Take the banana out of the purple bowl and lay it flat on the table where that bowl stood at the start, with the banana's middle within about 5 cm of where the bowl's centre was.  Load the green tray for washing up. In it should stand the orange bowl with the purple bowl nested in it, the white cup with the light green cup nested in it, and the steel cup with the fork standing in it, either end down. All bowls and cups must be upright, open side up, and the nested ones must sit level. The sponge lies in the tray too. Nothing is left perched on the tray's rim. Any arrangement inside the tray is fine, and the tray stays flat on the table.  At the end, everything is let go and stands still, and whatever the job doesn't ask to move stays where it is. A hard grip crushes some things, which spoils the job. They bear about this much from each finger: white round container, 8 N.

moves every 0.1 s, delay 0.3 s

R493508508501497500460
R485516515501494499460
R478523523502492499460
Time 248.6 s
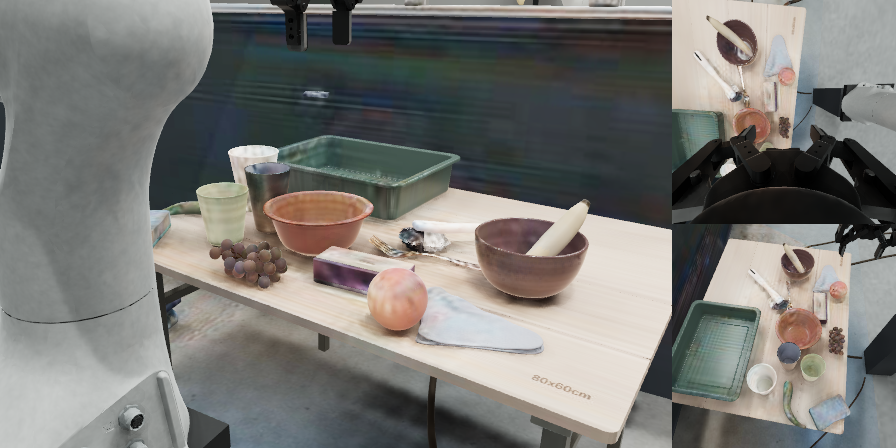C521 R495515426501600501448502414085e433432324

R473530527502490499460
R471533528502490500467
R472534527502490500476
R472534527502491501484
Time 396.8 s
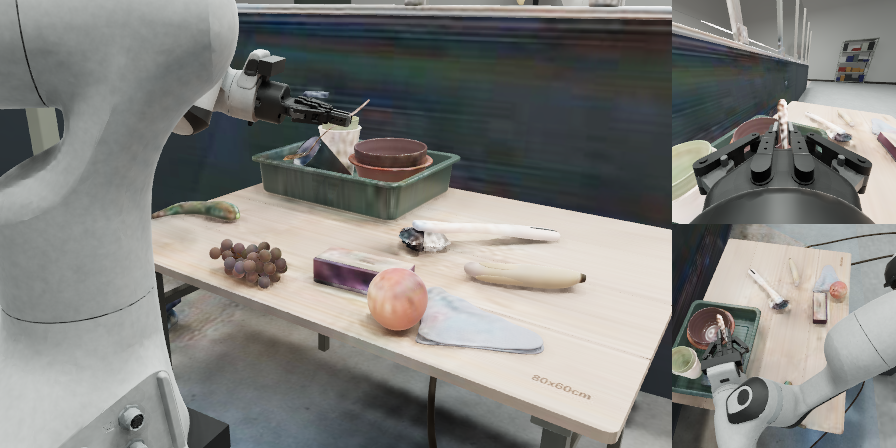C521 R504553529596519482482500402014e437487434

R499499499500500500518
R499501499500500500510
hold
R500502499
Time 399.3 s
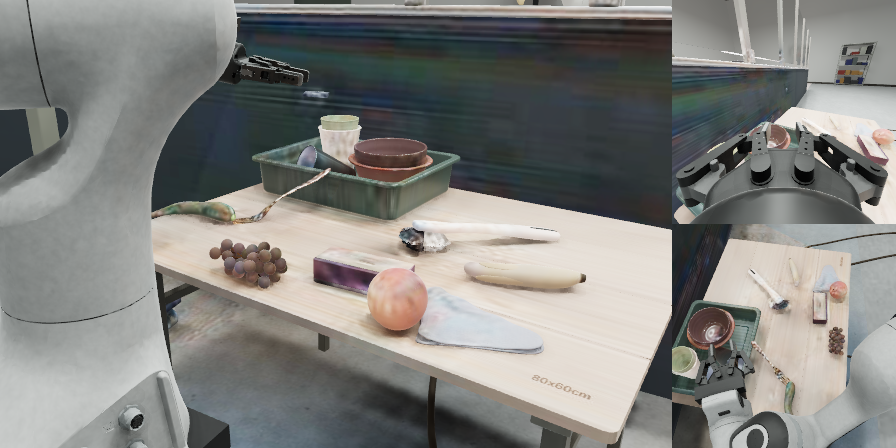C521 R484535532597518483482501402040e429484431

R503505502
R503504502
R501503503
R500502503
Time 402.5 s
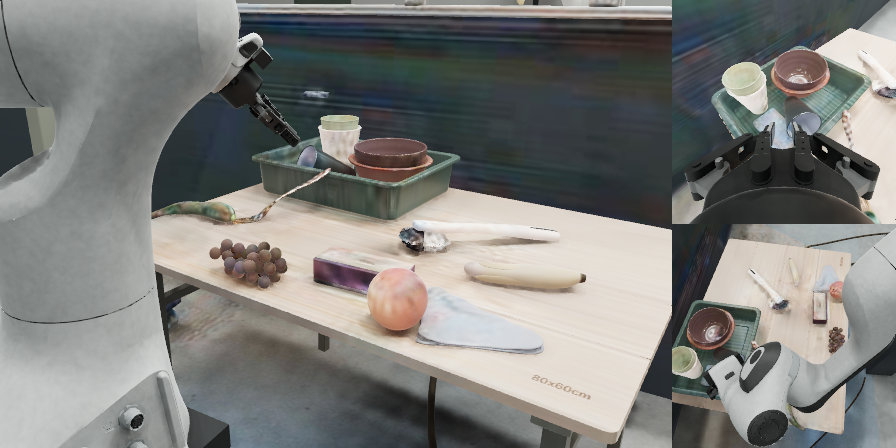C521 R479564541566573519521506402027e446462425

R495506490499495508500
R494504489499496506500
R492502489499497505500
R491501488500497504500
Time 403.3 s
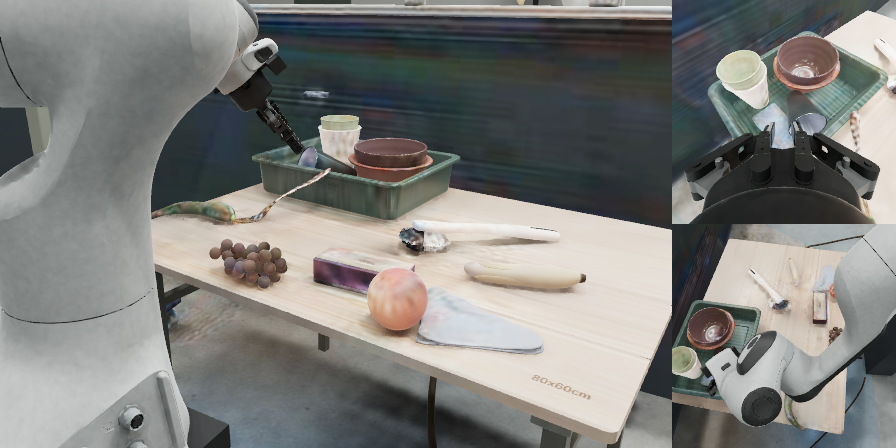C521 R480568541558579521526507404027e450462425

R498505490
R499506494
R500505497
R500503501
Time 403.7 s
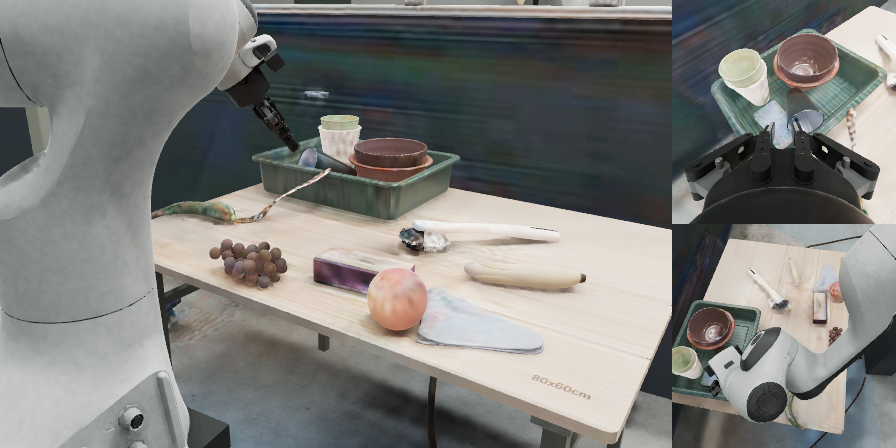C521 R478567540555580523527508404027e450459423

R500501502
R501500503
R501500503
R501500503
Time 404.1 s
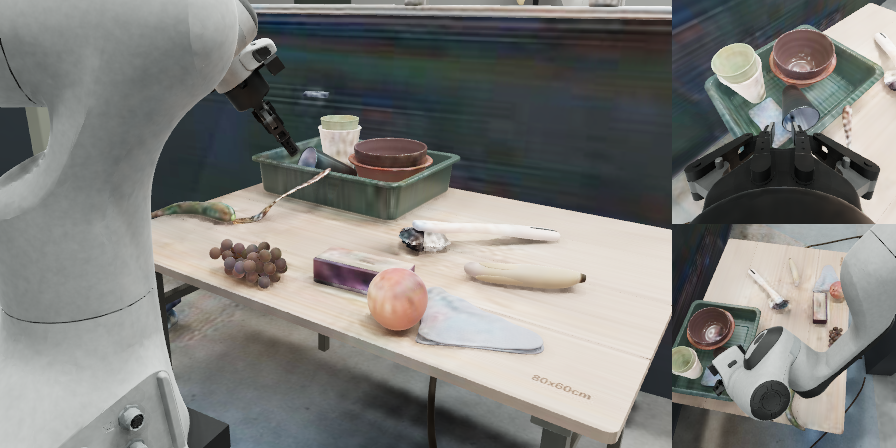C521 R478568538554581521527507404027e450459422

R500500503
R500500503
R500500503
R500500503
R500500503
R500501502
R500502501
R501502501
R501502501
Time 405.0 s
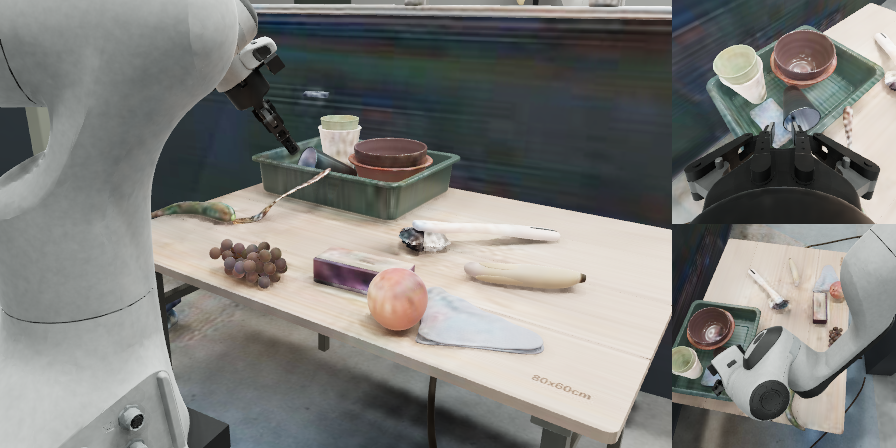C521 R478568538554581522527508404027e451459422

R501502501
hold
hold
hold
hold
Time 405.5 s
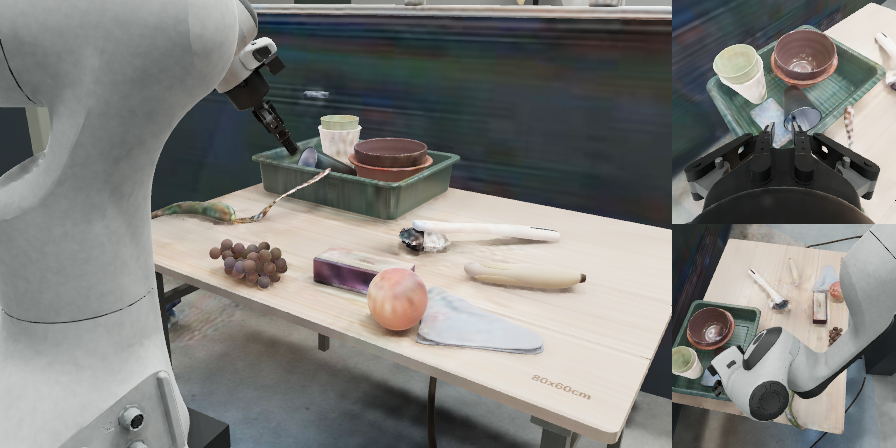C521 R478568538554581522527508404027e451459423

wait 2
R505507500500499499500
R508513500500498499500
R511517501
R510514502501497499500
R509512505502497499500
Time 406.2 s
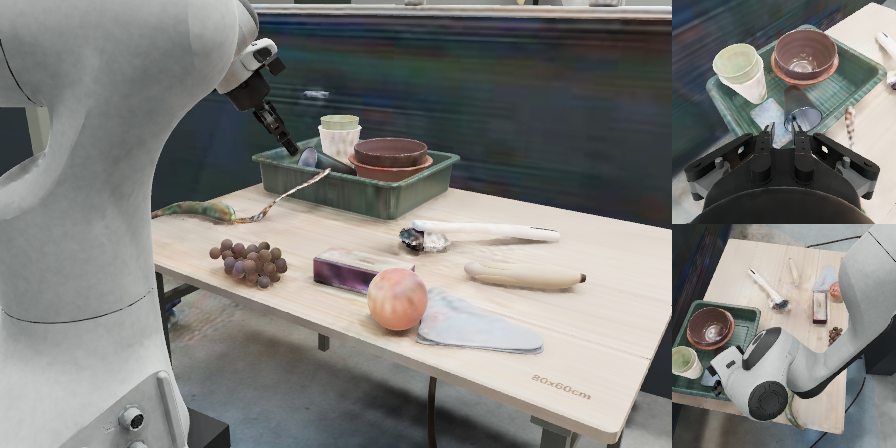C521 R478569538554581522527507404027e451460423

R508509507502497499500
R508508508502497499500
R507507508502497499500
R506505507502497499500
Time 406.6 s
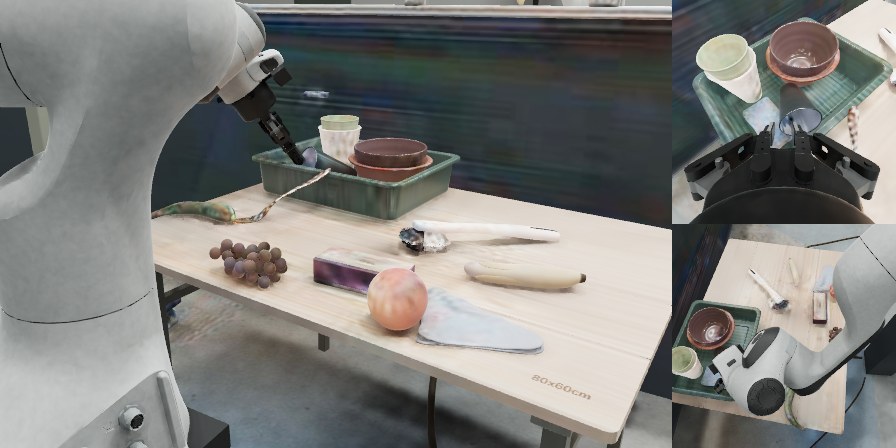C521 R481574538554582520527506404027e452462424

R506506507502497498500
R506506507502497498500
R506506507502497498500
R505504507502497499500
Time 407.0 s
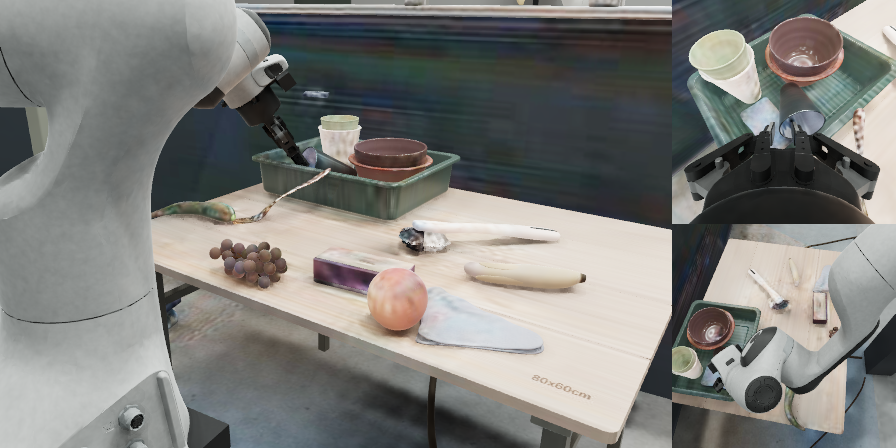C521 R482576538554582521528506404027e452463425

R504502506502497499500
R503500506502497499500
R502499505502498499500
R501499505502498499500
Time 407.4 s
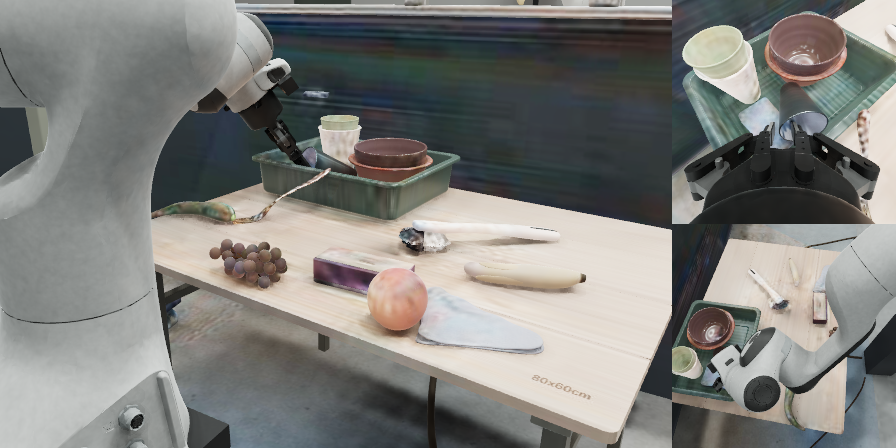C521 R484578539554582520528506404027e453465426

R501500504502498499500
R501500503502498498500
R501500502
hold
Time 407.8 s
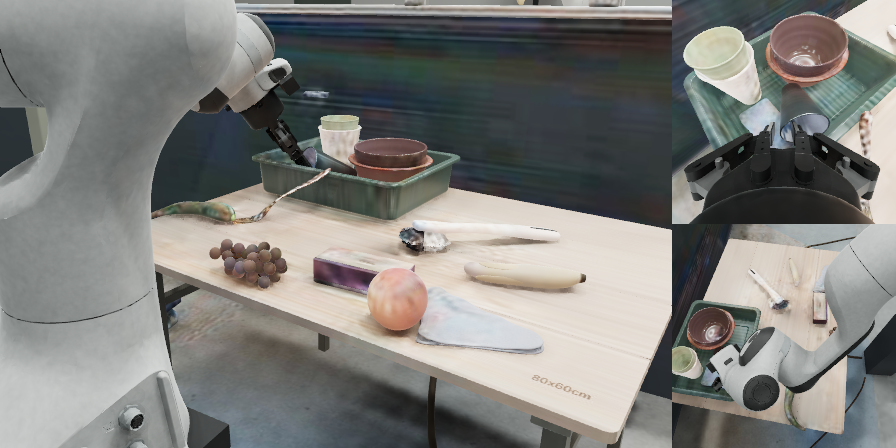C521 R484577540554582521529506404027e453465426

hold
hold
hold
hold
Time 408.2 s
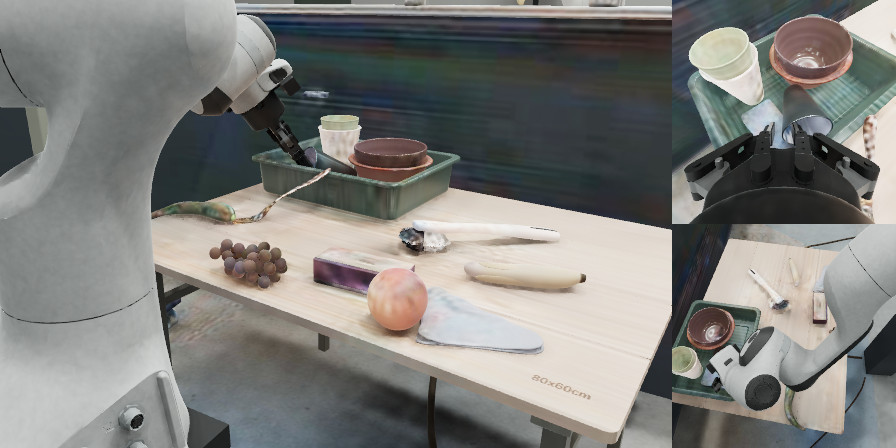C521 R484578540554581523531507405027e453465426

hold
hold
hold
hold
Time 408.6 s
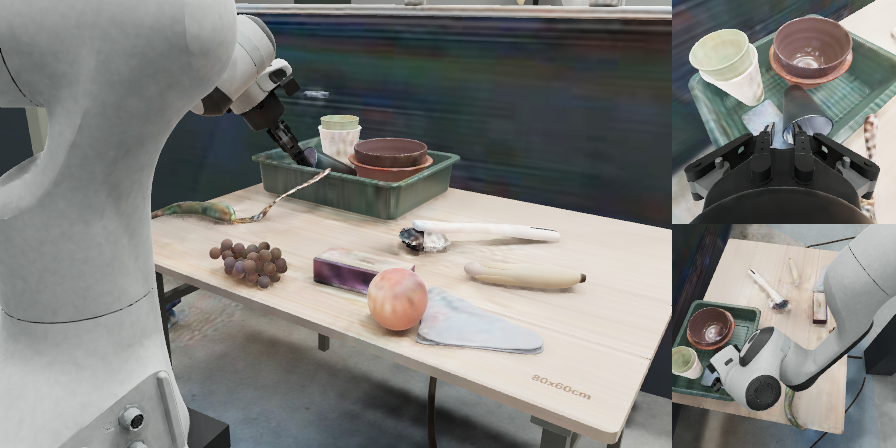C521 R484577541554581523530507405027e453465426

hold
hold
R500500498500500501473
R500500498500500501473
R500500498500500501475
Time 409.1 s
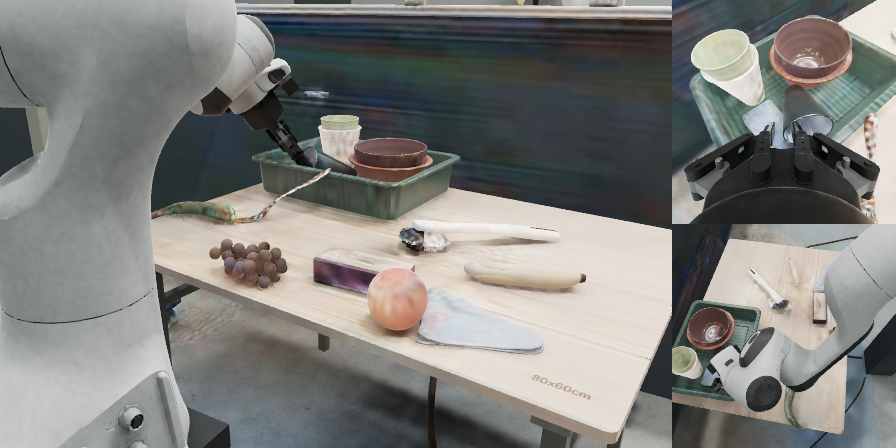C521 R484577541555580524530508405027e453465426

R500500499500500501484
R499500499500500501491
R499500499500500501492
R499500499500500501492
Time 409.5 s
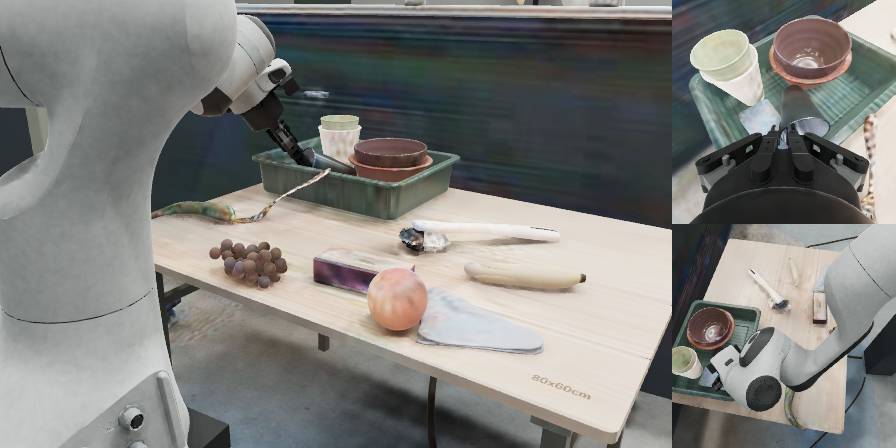C521 R484577541555580523530507405008e453465426

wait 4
R496497502
R492493505
R489489507
R487486510
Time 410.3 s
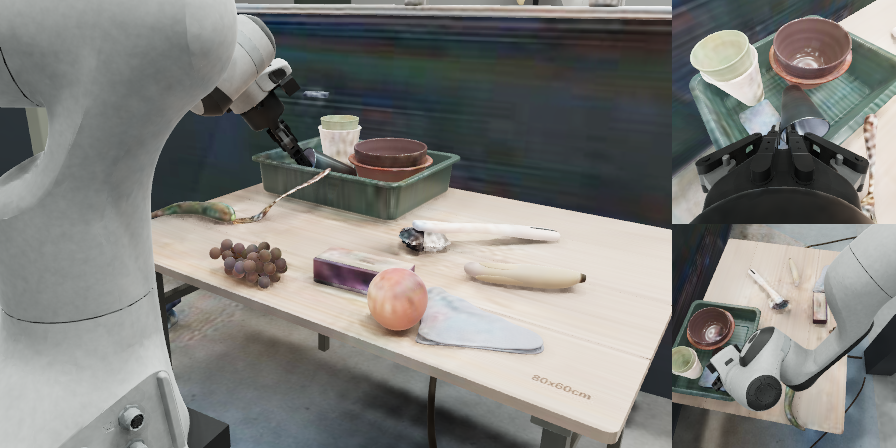C521 R484577540554580524530508405008e453465426

R492482510496505506492
R496479509493509511492
R502477507490511516492
R505477506489512519492
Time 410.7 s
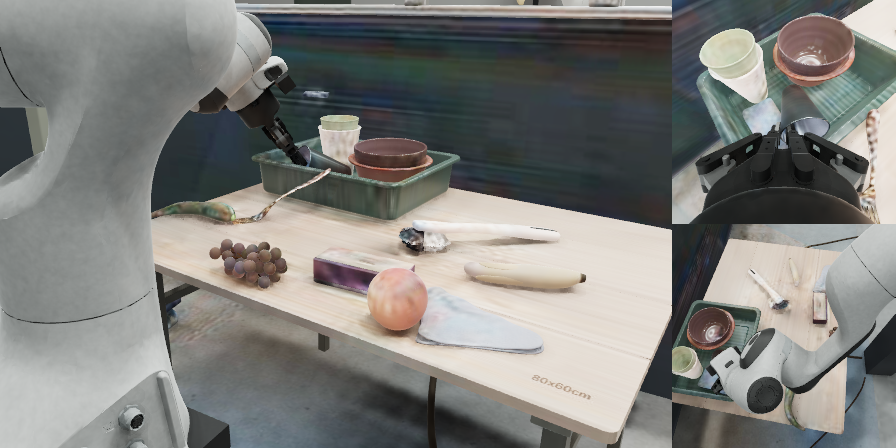C521 R481576542553581525530509405008e453465426

R507480505489512521492
R507482504489512523492
R505486506490511524492
R504489507491511524492
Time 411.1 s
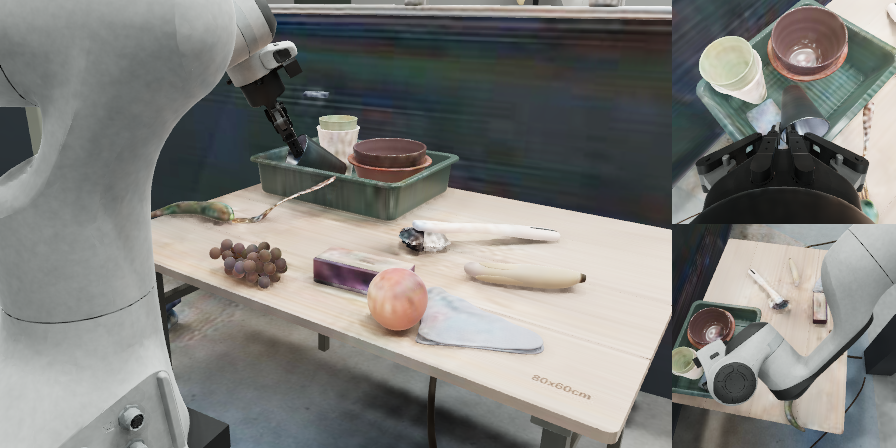C521 R481570542541590513517507402008e457465426

R504492507493511525492
R505494506494512525492
R507497504495513525492
R510499502496514525492
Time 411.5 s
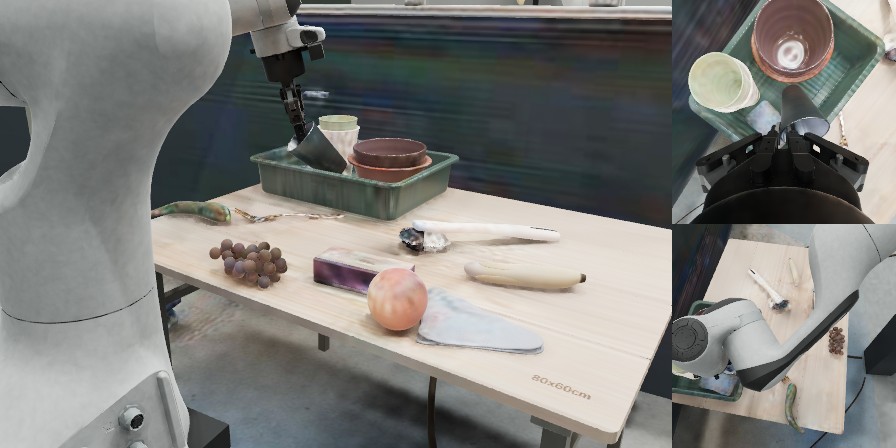C521 R483564542521598502502502400008e464467426

R511500501497514524492
R512501499499514524492
R512500498500514525492
R511499497501515525492
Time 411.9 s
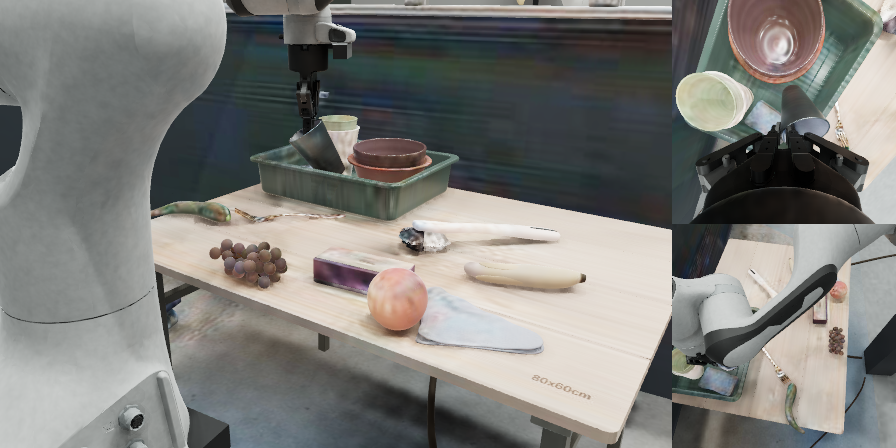C521 R487562541498600497486497401008e472472427

R506498498500510519492
R504497499501509517492
R500497499501508516492
R498497500501508516492
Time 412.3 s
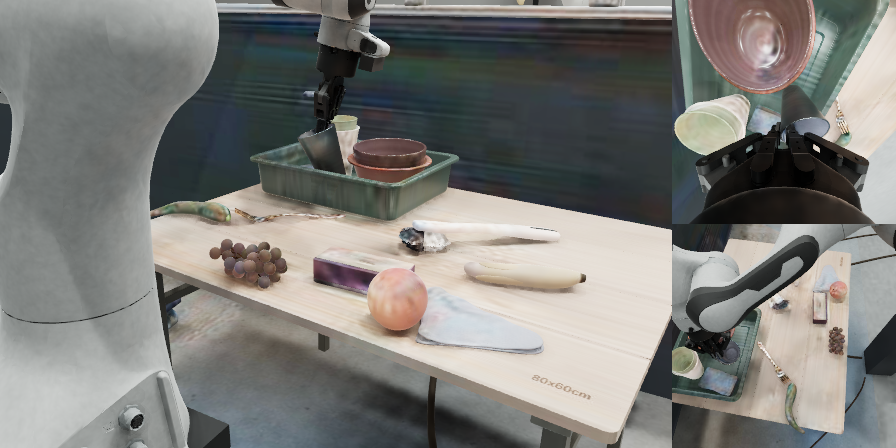C521 R492562540479598500472494404008e479475426

R498498499501506512492
R499498498501505512492
R498498498502506512492
R498498499502506512492
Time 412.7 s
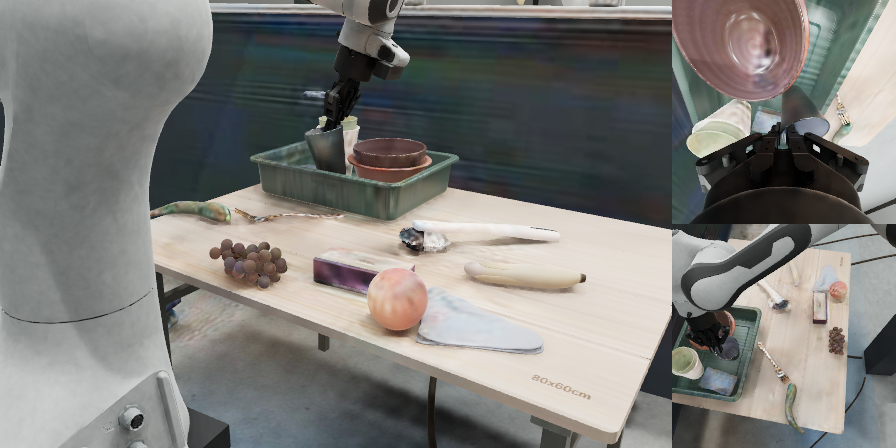C521 R496562539465593506462491408008e485476423

R500499498503507512492
R499499499503506510492
R497498500502503508492
R494497500501501505492
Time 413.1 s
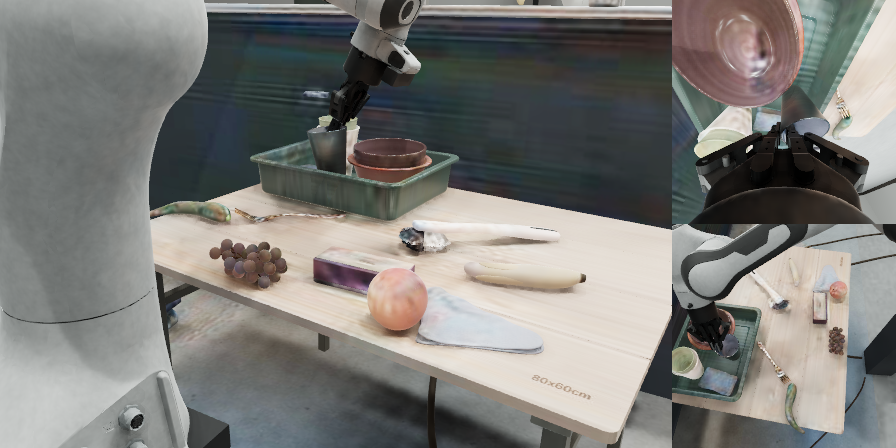C521 R498562539457590510457489411008e488476422

R492496502501499504492
R491496502501499503492
R491497502501499503492
R494498501
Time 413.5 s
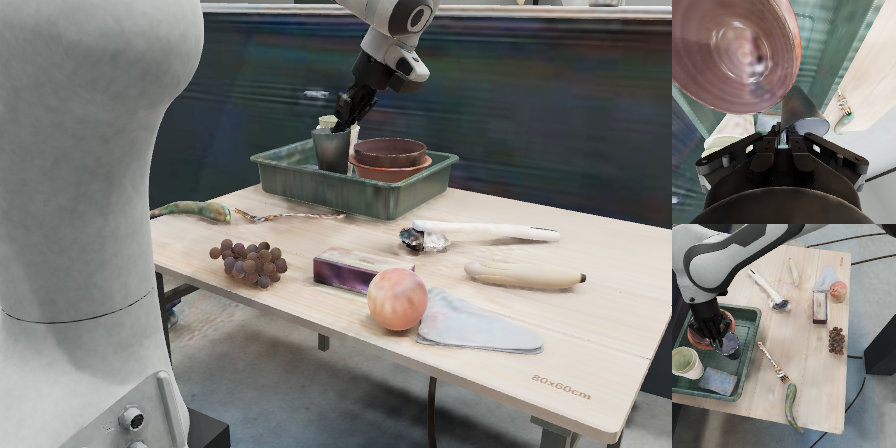C521 R500562538453587513453488413008e490476420

R497499500
hold
hold
hold
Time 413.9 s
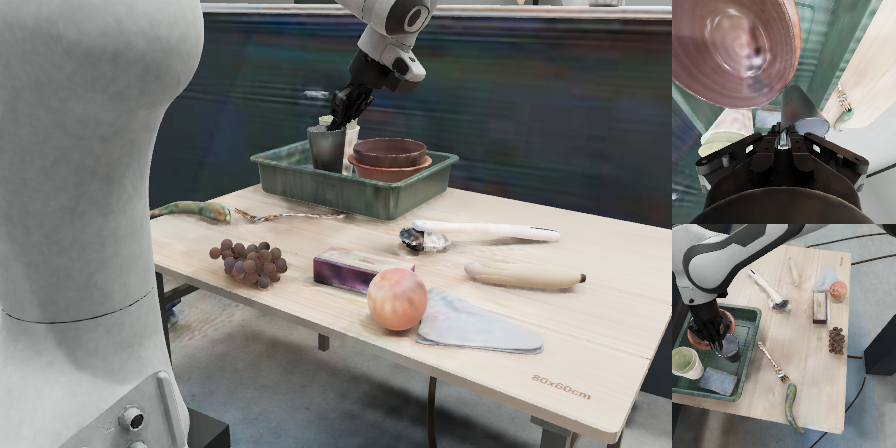C521 R498561539451586513453487413008e490476420

hold
hold
hold
hold
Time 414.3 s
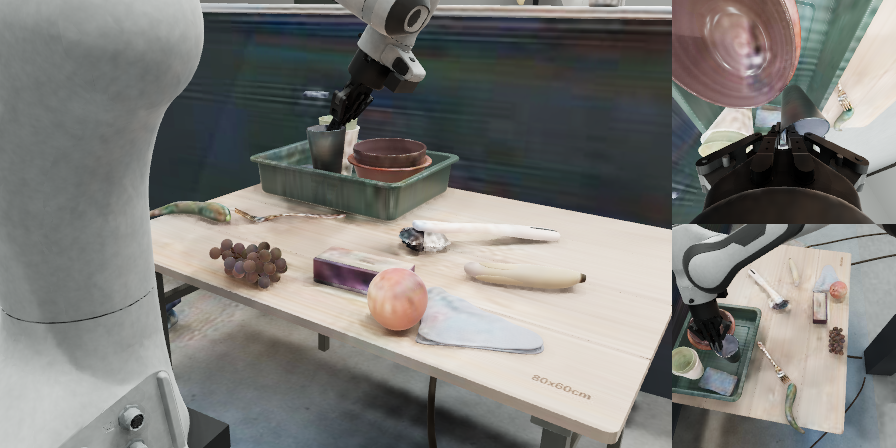C521 R497561539451586514453487412008e490476420

hold
hold
hold
hold
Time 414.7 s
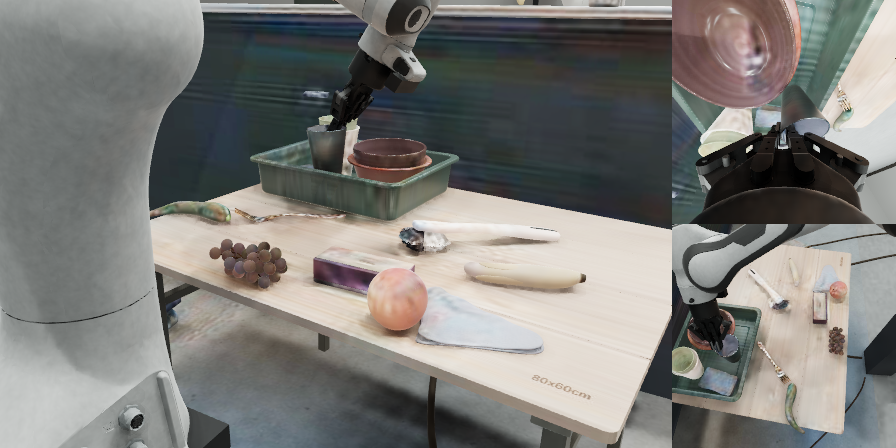C521 R498561539451586513454487412008e490476420

hold
R501506500
R501511500
R501514500
R501515500
R502514501
R502513503
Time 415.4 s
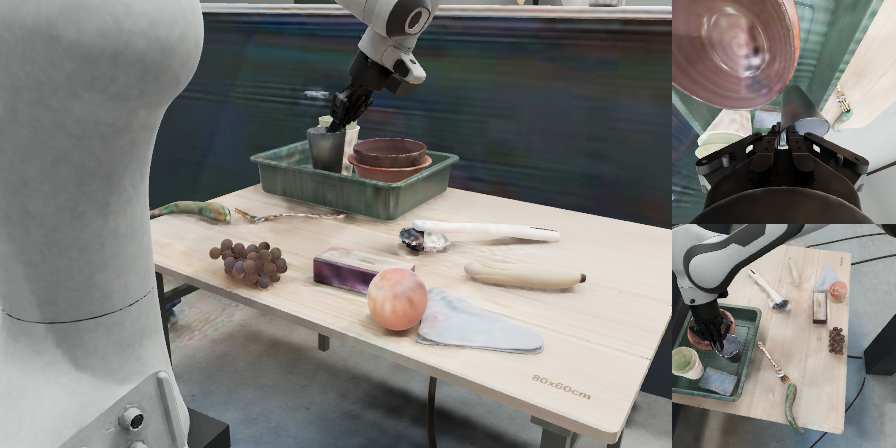C521 R497562538450586513454487412008e491476420

R502510504
R503510505
R503510505
R503508506
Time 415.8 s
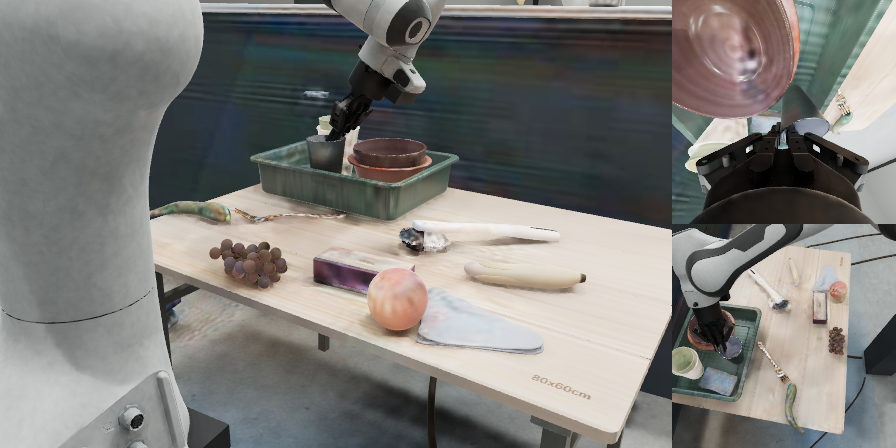C521 R497566537449585511455485412008e491478421

R504506506
R504504506
R504503506502501498492
R504503506502501498492
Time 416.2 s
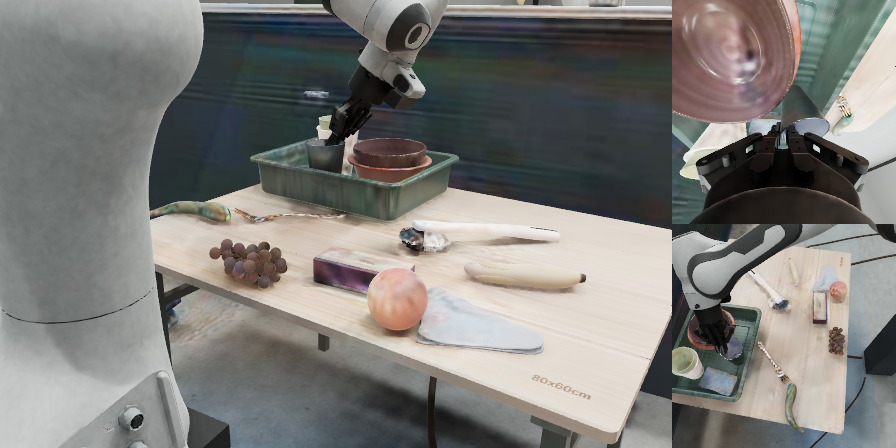C521 R497568537449585511455485412008e491479421

R504503506502501498492
R503503505
R502503504
R501503502
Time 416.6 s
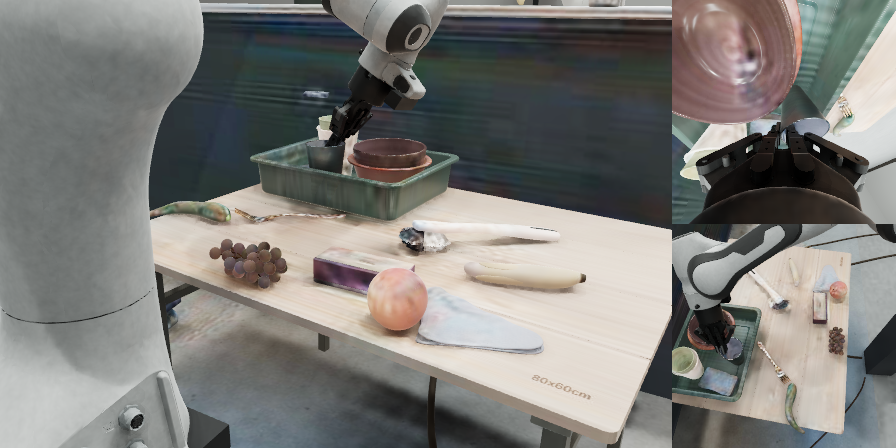C521 R497568537449585511455485412008e491479421

R500503501
R500503501
R500503501
R500503501
